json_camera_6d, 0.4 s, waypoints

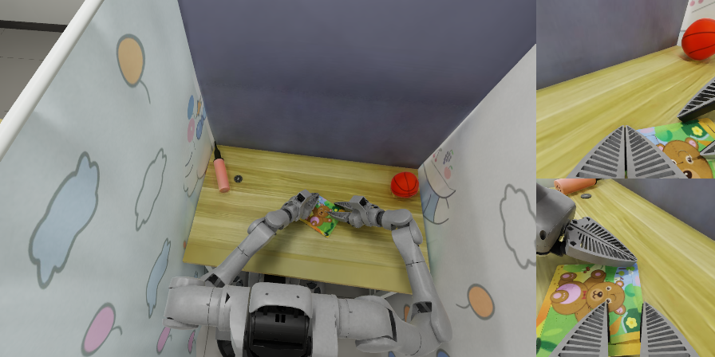R 288 134 1382, -56 -6 83, 63 -69 37, 45. L 215 78 1414, 61 -27 75, 70 64 -33, 0. Camera 1292, 2 -48 -88
{"right": {"position": [0.288, 0.134, 1.382], "rotation": [-0.546, -0.726, -0.418, 0.625, -0.685, 0.374], "gripper": 0.045}, "left": {"position": [0.215, 0.078, 1.414], "rotation": [0.385, -0.722, -0.575, 0.695, 0.637, -0.334], "gripper": 0.000}}

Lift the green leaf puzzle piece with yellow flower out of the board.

{"right": {"position": [0.287, 0.136, 1.381], "rotation": [-0.546, -0.727, -0.415, 0.622, -0.684, 0.380], "gripper": 0.035}, "left": {"position": [0.210, 0.088, 1.423], "rotation": [0.401, -0.731, -0.553, 0.699, 0.634, -0.331], "gripper": 0.000}}
